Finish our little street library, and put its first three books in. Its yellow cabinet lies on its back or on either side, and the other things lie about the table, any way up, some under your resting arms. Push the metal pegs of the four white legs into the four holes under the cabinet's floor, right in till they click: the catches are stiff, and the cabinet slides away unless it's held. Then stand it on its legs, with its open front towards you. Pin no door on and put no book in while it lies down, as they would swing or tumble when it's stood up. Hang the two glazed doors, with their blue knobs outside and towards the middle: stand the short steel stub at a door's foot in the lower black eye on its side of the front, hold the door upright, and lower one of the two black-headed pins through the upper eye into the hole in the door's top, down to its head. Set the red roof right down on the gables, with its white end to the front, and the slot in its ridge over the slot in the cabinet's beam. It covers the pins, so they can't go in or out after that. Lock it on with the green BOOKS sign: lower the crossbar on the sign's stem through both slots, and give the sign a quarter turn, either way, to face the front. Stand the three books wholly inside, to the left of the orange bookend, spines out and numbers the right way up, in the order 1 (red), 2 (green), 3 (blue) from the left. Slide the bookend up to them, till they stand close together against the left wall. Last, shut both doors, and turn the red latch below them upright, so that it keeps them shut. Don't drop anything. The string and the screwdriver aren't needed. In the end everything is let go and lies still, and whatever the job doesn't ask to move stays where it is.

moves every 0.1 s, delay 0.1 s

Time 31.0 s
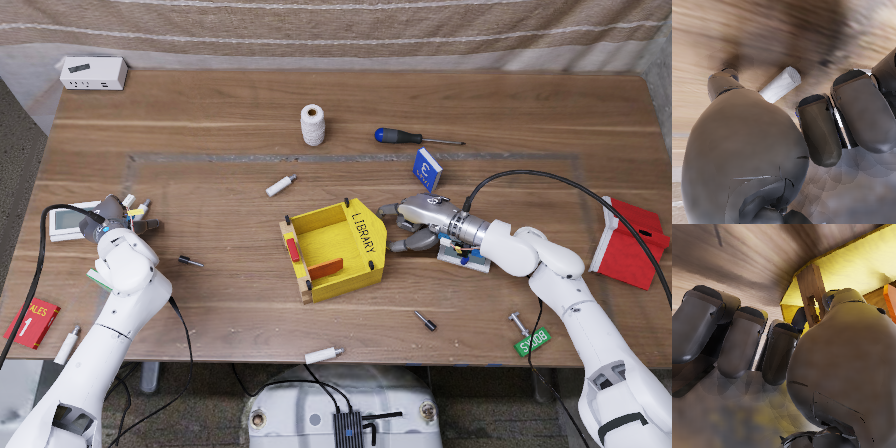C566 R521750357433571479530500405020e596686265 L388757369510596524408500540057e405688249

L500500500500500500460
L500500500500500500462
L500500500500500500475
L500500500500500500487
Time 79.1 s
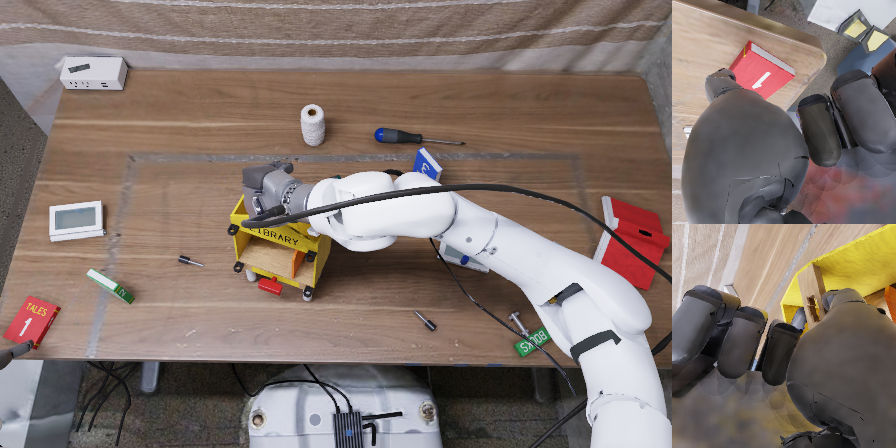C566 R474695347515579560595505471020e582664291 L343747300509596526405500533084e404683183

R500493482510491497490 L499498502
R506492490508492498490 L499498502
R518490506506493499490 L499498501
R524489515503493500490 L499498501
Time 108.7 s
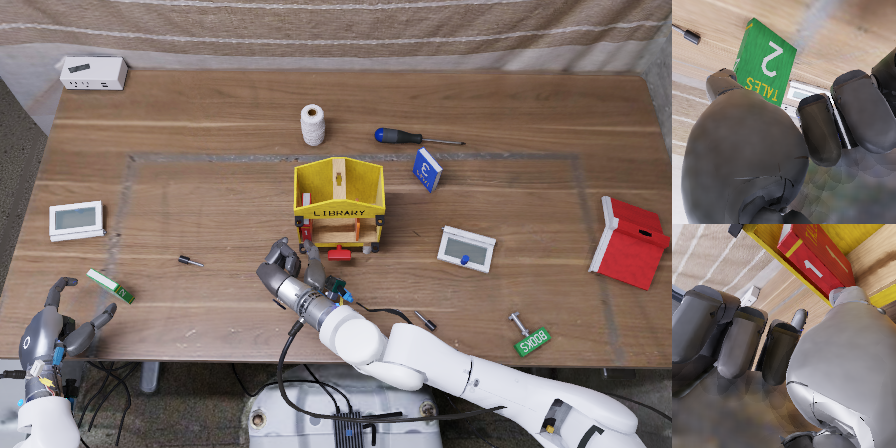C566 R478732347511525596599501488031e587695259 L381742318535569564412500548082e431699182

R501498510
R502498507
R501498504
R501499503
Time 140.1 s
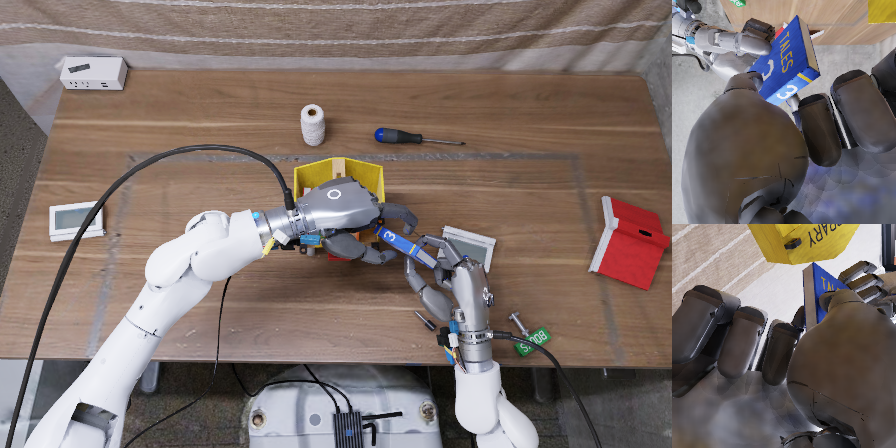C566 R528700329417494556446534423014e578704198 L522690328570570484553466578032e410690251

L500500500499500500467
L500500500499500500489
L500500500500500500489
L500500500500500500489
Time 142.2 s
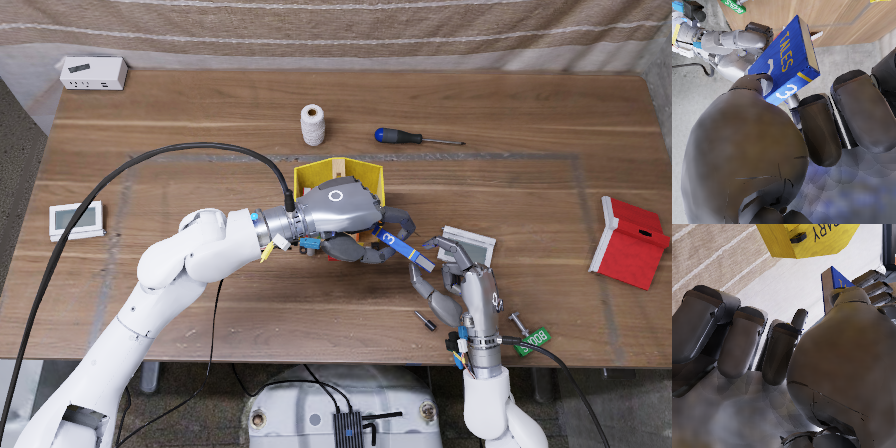C566 R534701326418495557445535424030e582702196 L521683325565576490557461573014e407688251

R526510499498500492500 L492472487514502509490
R524508501499501493500 L494473490512501506490
R523510505498501490500 L493475490512501507490
R528514510497501486500 L491474488513502509490
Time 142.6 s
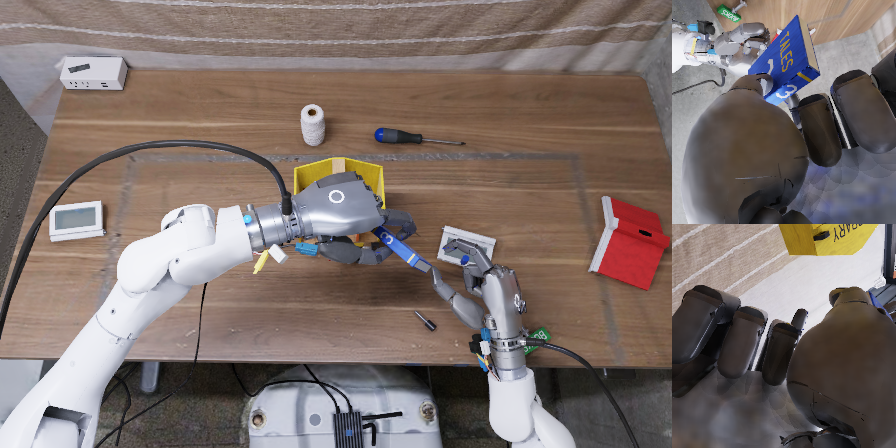C566 R542704327417504556449539423030e588700196 L518675320555583500563458566014e403683253

R527511510498502488500 L494473490512502507490
R526511512498502488500 L494475491512501507490
R528515514497501486500 L492475489514501508490
R528512514498502488500 L493476491512502507490
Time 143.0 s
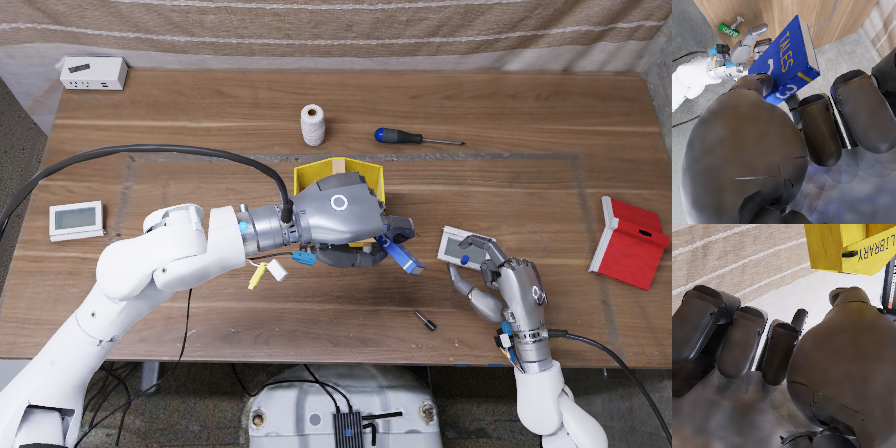C566 R552709331421521557456545423030e594697198 L516665315546588513569455557014e400678255

R528511514498502487500 L493485495512502508490e497490508
R529514514497502485500 L492491497514502509490e497491506
R528510513498502487500 L494492496512502507490
R527507511498502486500 L493504501513502508490
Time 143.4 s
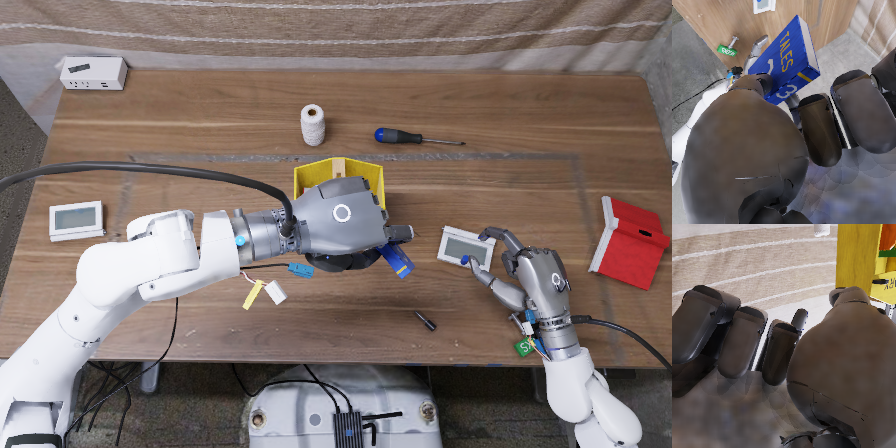C566 R562713336427535558463551422030e601694201 L514661313537589525575455548014e398674257

R528508510497502483500 L491516506516502510490
R527501506497502481500 L490524507517503511490
R521495501497502480500 L491529507516503511490
R516489496498501480500 L491531507516503511490
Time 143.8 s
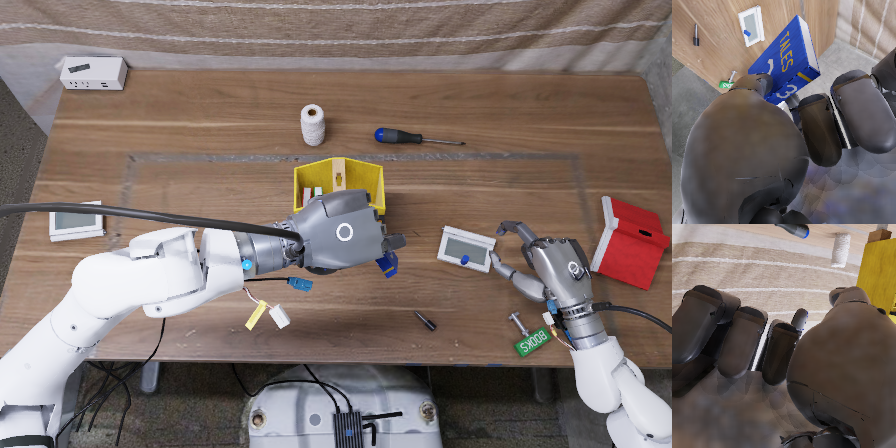C566 R571715339440555558475556421030e606689200 L510669317525586546583457535014e396674256

R513486492498501481500 L491532506516503511490
R511485491497502481500 L491534506515503511490
R510485490497502481500 L491534506515503511490
R509484491497502481500 L492535505515503511490
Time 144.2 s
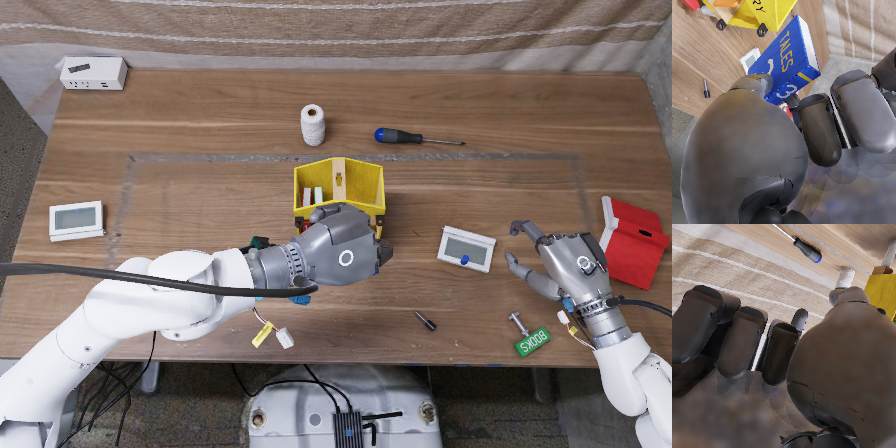C566 R575710336458571556489558419030e610683194 L506681322513575565591465523014e396676250

R510486492497502482500 L492537503514503510490
R507490495499501488500e508485492 L496527499508503507490
R507493496499501489500e508487495 L496528498507502506490
R509497495498501486500 L494531505511502508490e500511479
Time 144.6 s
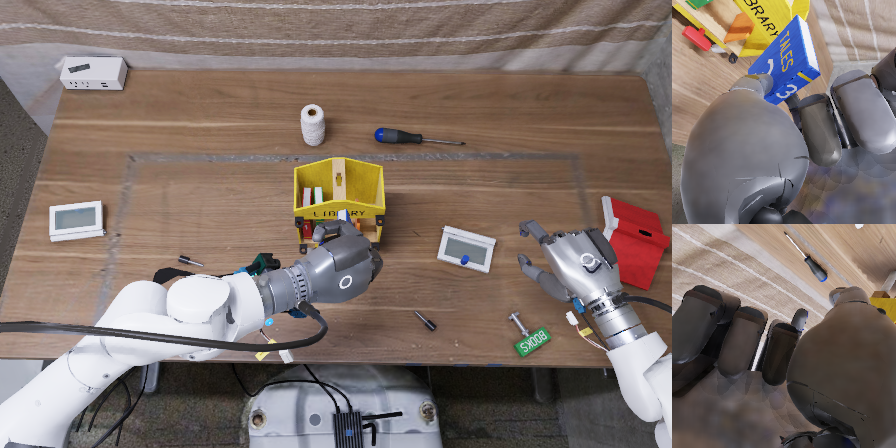C566 R578707334474579555499557418030e613677190 L503692325506563577595473515014e395680244

R507495496498501488500 L496532499508502507490
R508497497498501488500 L498532497508503506490
R509499497498501486500 L496534501511503507490
R508499498498501488500 L496534498507502507490
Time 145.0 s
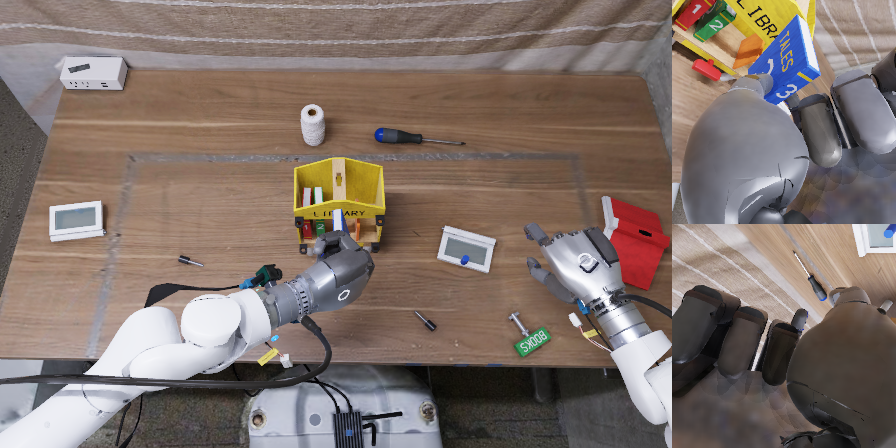C566 R582706332490584553508554416030e615674188 L500703329501550587598482509014e395682237

R508500498498501488500 L497536496507503507490
R510501499498501487500 L495534502510502508490
R508500499498501488500 L495536499507502507490
R507500499499501489500 L498530497505502505490
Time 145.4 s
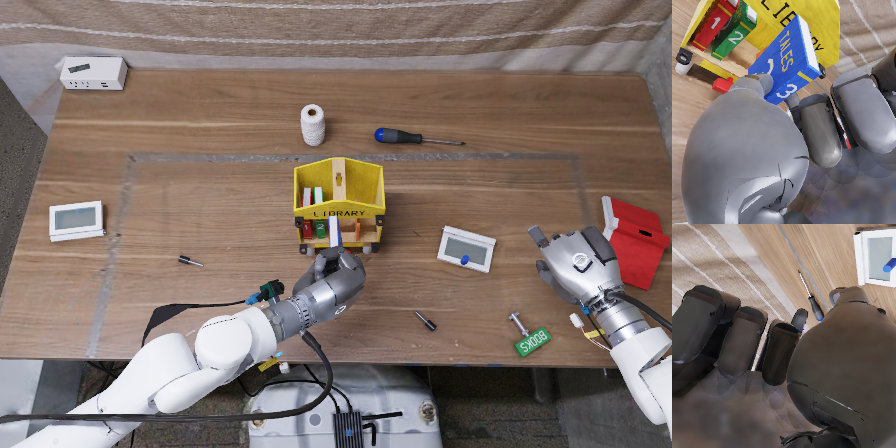C566 R585707332506586551516549414030e617671188 L498715330499538592600491505014e394682231

R506500498499500490500 L497524499505501505490
R506500498499500492500 L497520499504501504490
R505500499499501493500 L498516499503501503490
R504500500499501494500 L498512500503501503490
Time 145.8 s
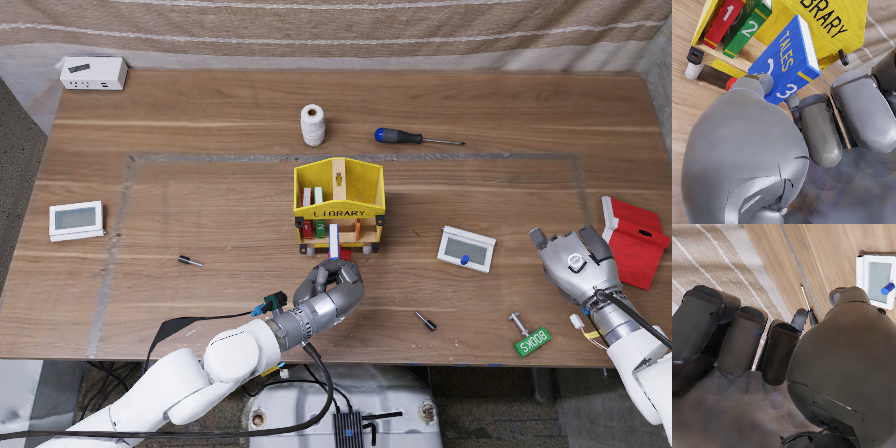C566 R588707331517585550521546414030e618669189 L497722331498531595600497503014e394683229

R503500500499500494500 L498510500502501502490
R504501499499500493500 L498509500502501502490
R505501499499501492500 L497510501503500502490
R504500499499501494500 L498508500
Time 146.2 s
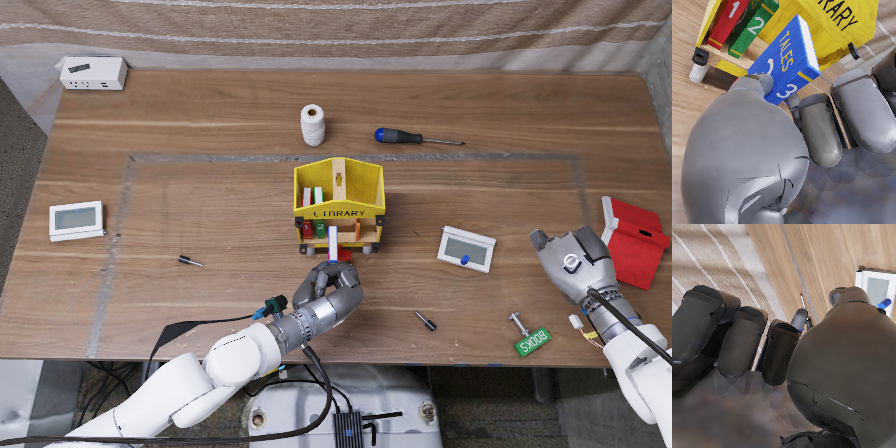C566 R590708331526584548525543413030e619668189 L496725331498527596600499502014e394683229

R502500499499500496500 L499506498
R503500499499500495500
R502500500500500497500
hold
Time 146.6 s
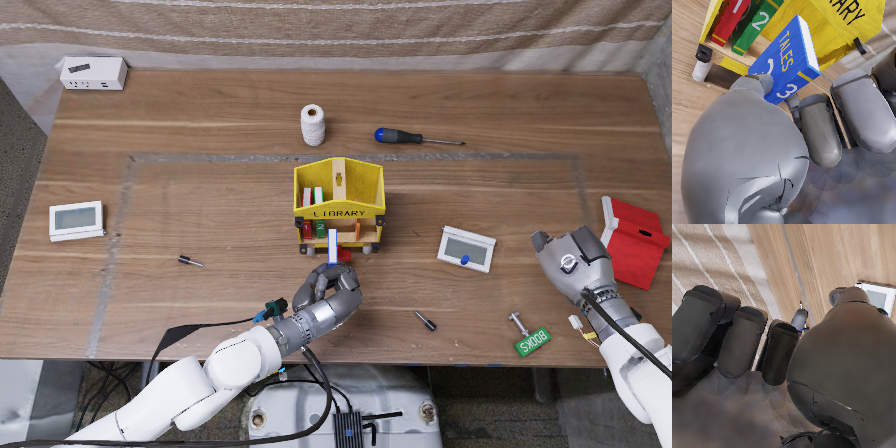C566 R590708331530583548527541413030e620667190 L496726331498527596600500502014e394683228

hold
hold
hold
L499500511
L499500521
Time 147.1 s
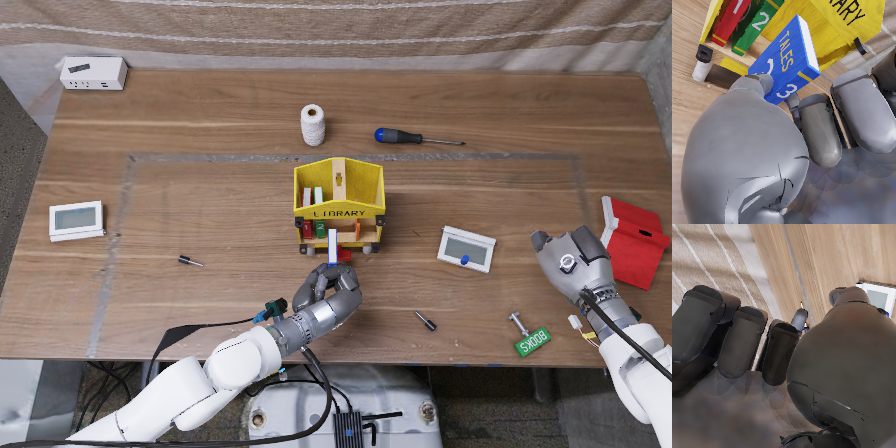C566 R590708331530583548527541413030e620667190 L496727332498528596600500502014e394684229

L500499518
L500498516
L501500515500501499490
L500499517
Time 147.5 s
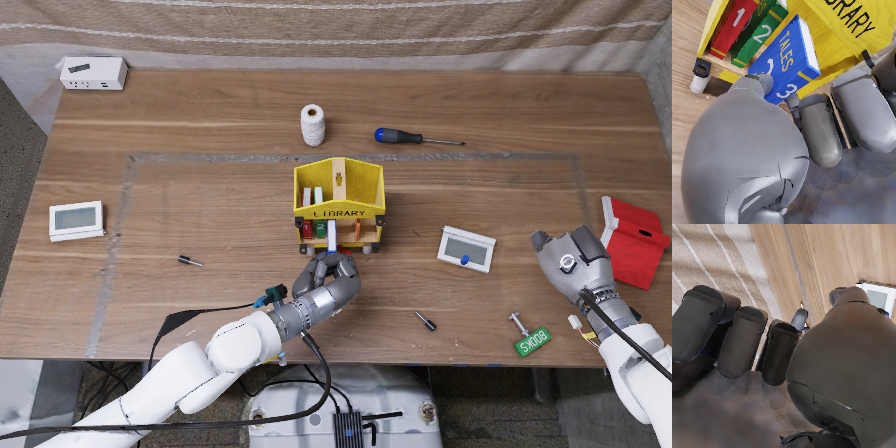C566 R590708331530583548527541413030e620667190 L496727338498527596600500502014e396685232

L500499512
L501499509
L501500508
L501500508
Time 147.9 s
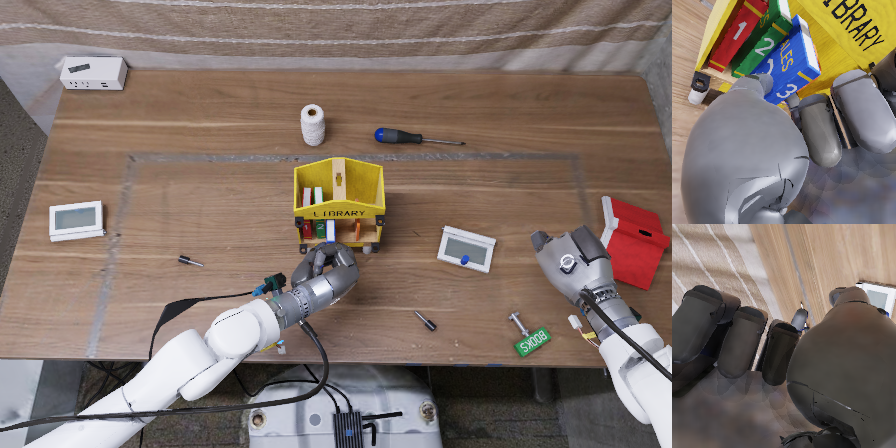C566 R590708331530583548527541413030e620667190 L495727342498527596600499502014e397685234

L501500508
L501499508
L501500506
L501501504
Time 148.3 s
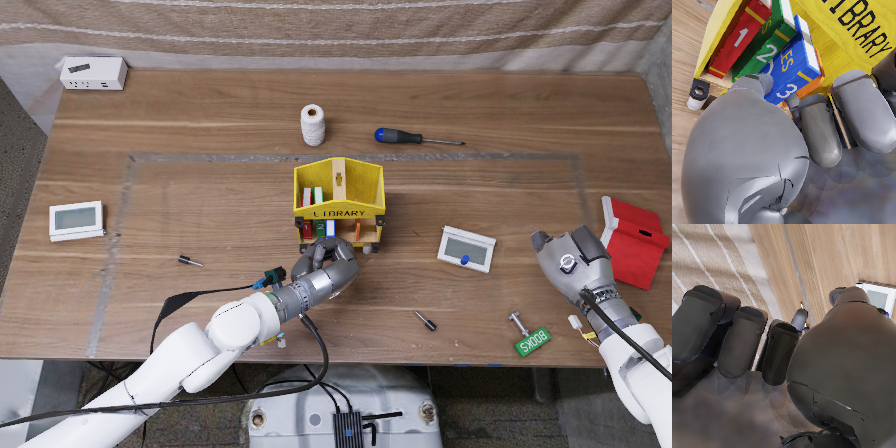C566 R590708331530583548527541413030e620667190 L495727345498527596600499502014e398686236

L502501502
L502499501
hold
hold
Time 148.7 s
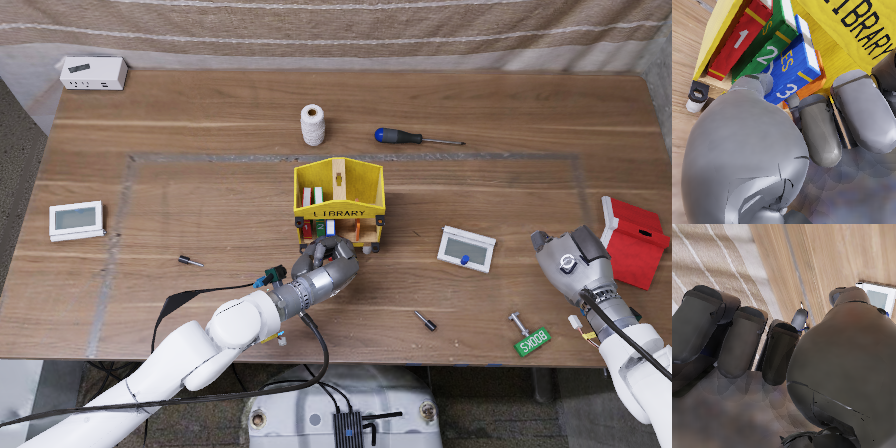C566 R590708331530583548527541413030e620667190 L495728345498527596600499502014e398686236

hold
L501500500500500499523
L500500500500500499523
L500500500500500500516
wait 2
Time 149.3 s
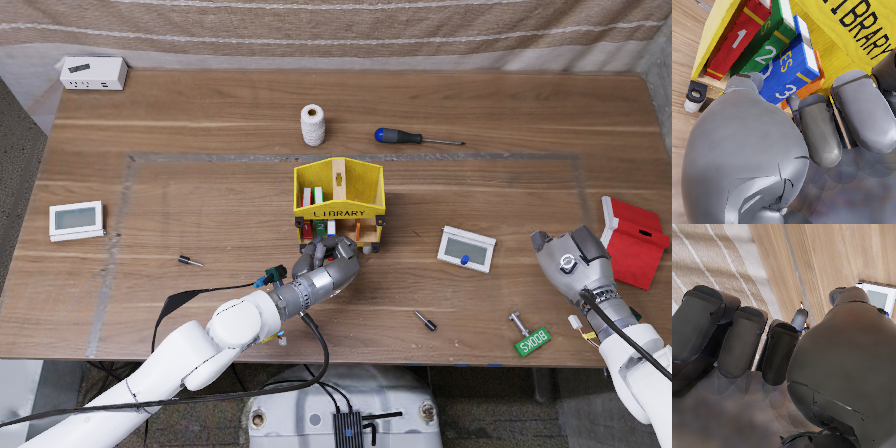C566 R590708331530583548527541413030e620667190 L495728345498527596600499502031e398686236

hold
hold
L500499494
L500500489
L499502486
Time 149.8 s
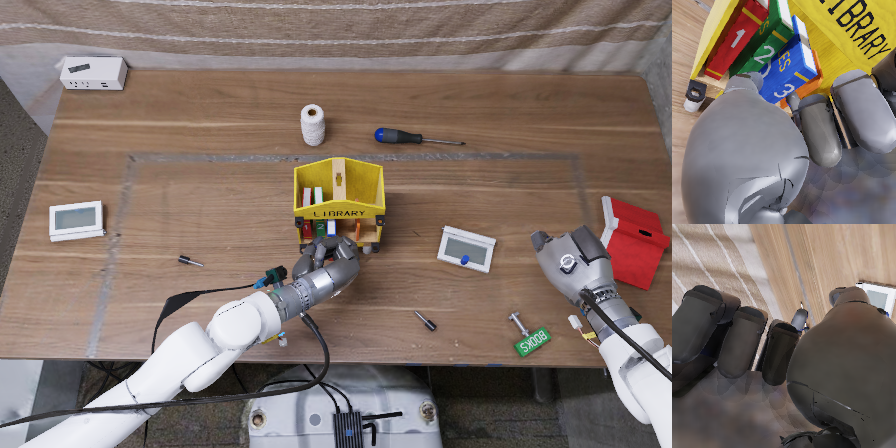C566 R590708331530583548527541413030e620667190 L496727344498527596600498502031e398686235

L499502489
L499501491
L498501492
L498502492
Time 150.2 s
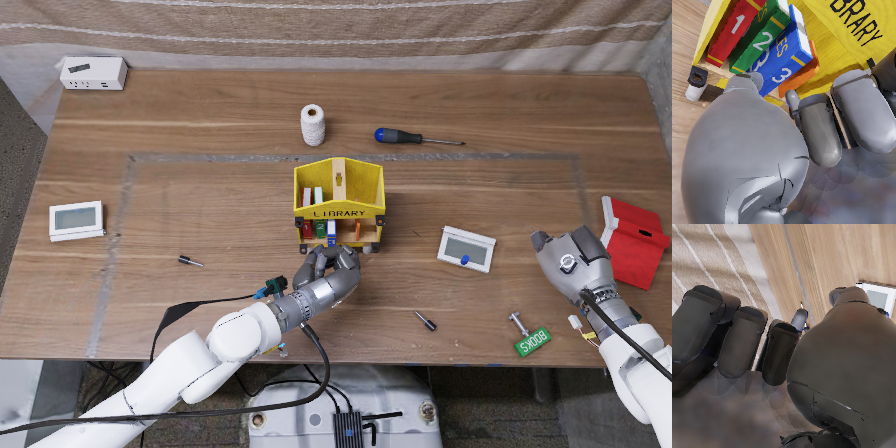C566 R590708331530583548527541413030e620667190 L496727340499527596600498502031e397685233

L499501492
L499501492
L498501495
L498502498
